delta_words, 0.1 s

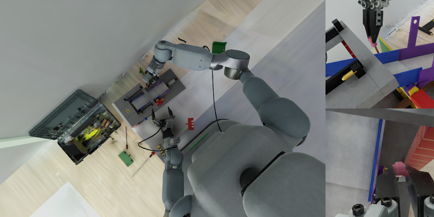R -96 1098 212, -34 84 -43, -80 -1 60, 10. L -13 1019 67, -26 28 93, 91 39 13, 100. Camera 1283, 0 100 6, 100 0 0

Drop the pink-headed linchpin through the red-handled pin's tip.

R right 5 down 2 away 4 tipnear 3 tipleft 4 close 10 L right 0 tipaway 0 close 1
